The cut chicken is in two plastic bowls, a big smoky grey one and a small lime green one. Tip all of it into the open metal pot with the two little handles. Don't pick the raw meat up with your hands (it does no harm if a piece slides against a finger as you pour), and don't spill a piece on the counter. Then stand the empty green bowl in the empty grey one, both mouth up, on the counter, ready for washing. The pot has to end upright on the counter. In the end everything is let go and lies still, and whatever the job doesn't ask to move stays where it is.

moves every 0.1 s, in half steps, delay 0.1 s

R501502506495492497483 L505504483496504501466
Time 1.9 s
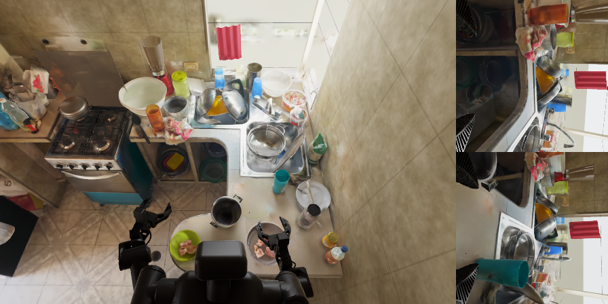C556 R550806367484525596599500516094e567783219 L414815395528529592596497472095e421803254

R500506512491486495483 L510508466494508503466
R504500524490478490460e585506548 L512512451491514506460e446472454
R505502528488472488465e600506564 L517518442487518506467e431464451
R509504531485468482475 L516524436484522511481
R509504531485468484490 L521524435484524511491
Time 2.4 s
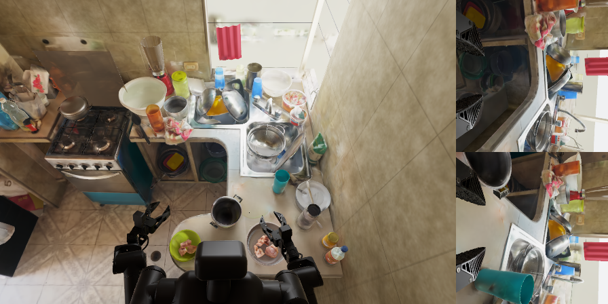C556 R549810370469537588594497534055e581784229 L418818385537536586592497462051e413798247

R512500533487468484500 L519522444482524511500
R513504530485470484500 L520520448481526509500e439466490
R513504526483468485500 L517516457483526509500e439466498
R512504524483468485500 L515520459482524511500
R516506524485468484500 L518518462483524509500
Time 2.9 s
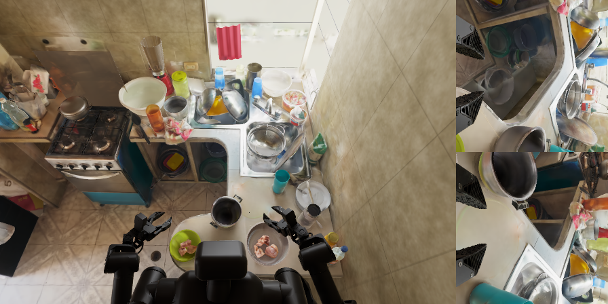C556 R550813375452554569580495560049e600781250 L423823372550552569582497443045e399791244

R513510518485468486500 L521516466483526509500
R516512513483468485500 L517518469481526509500
R516512509483468485500 L515518471481526509500
R517510505483468485500 L516516475483526509500
R520514499483468485500 L516516475483526509500
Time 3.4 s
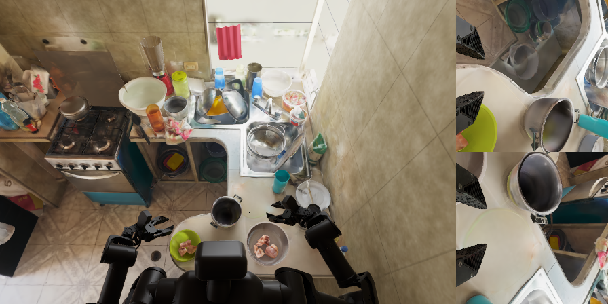C556 R552817376442569543558499581049e614769269 L427828363559566547568492427045e387784250

R523514494483468485500 L516516477483526509500
R524516488483470485500 L515516479483524509500
R525514481485472486500 L513514482483522509500
R523512478488474490500 L511512484487520506500
R519512481490482491500 L509508490491516506500
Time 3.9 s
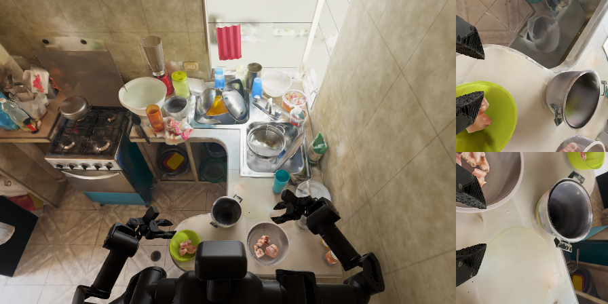C556 R557821371443581514533507594049e618759282 L431832357561575524552484416045e377777261

R515510481493488493500 L507508493493512505500
R511506482493490495500 L505504495494508503500
R510506486495492497500 L503504495494506503500
R508506488497494496500 L501504496496506503500
R508506488495494497500 L502502498496506501500
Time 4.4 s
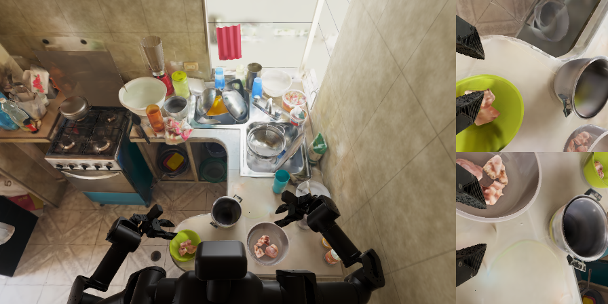C556 R560823366445584503524512596049e619757284 L432833355560578514545481413045e374773267

R508506486495494497500 L502502498496504501500
R506506489498494498500 L502502498496504503500
R507504491498494498500 L501502496
R505504495
hold
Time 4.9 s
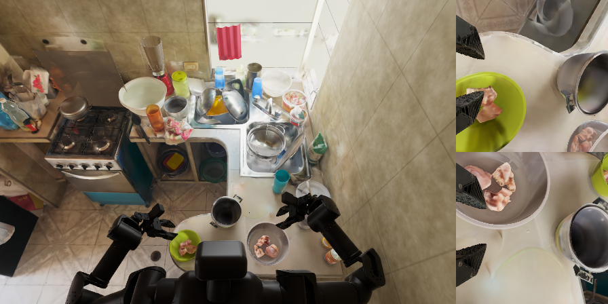C556 R561825363447585498519514597049e619756284 L433834354560579510543479412045e373772269

hold
hold
R490514500 L506510501
R480526499 L511522502500502500500
R467538496 L517530503
R463544496 L519532505
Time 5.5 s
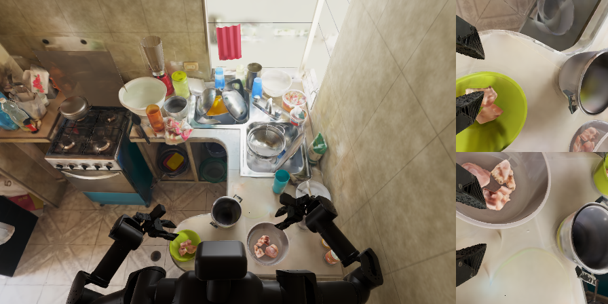C556 R559828364447585498519514597049e618758285 L434837354560580510542479412045e374773270

R463544496500500500495 L521532505500500500493
R465540496498500500495 L521530505500500500493
R473532498498500500491 L521524505500502498490
R480526499500500502493 L517520505500500498494
R490514502500502500460 L509510505500500500462
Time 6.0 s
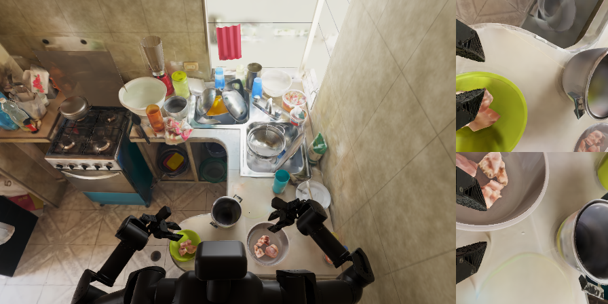C556 R552838363448585498519514597043e614765287 L439844355560579509541479411037e376776272

R496506499500500500460 L504504501500500500464
R498500500500500500468 L500500502502500500474
R500500500500500500488 L500500502502500500493
R500500500500500500491 L498502502500498502493
R500500500500500500491 L498502502500498502493
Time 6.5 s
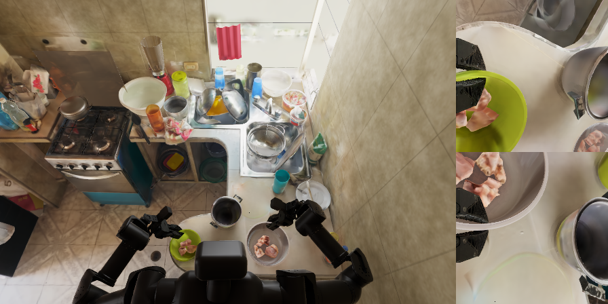C556 R551839363447585498520514597009e614766287 L440844355560579509541479411008e377777272

R500500500500500500491
R500480500 L500488502
R500462500 L500474502
R498432502 L500450502
R501414504 L500436500
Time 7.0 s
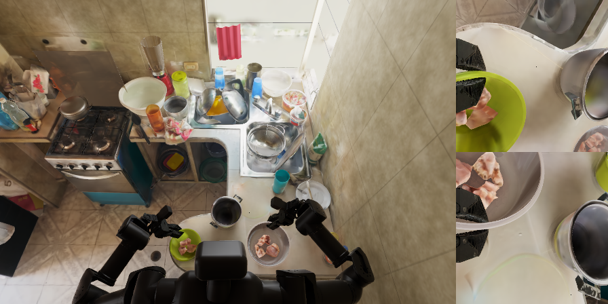C556 R551834362447585498520515597009e614765287 L439842355559580509542479412007e376777273

R501440506 L500454502
R501474506 L502480502
L504496497
L504496497
L504496497
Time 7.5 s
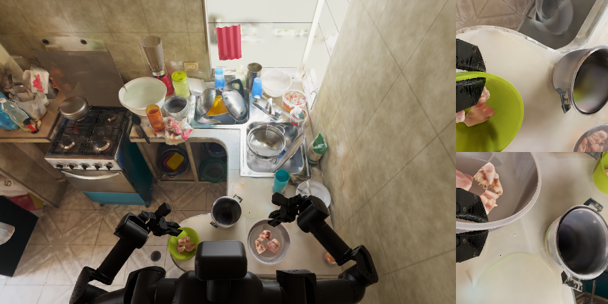C556 R551825363448585498520514597009e616761288 L439835356559580510542480412006e375775273

L504496497
L502496500
hold
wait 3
R486486515502498502491
R475472531504498501491
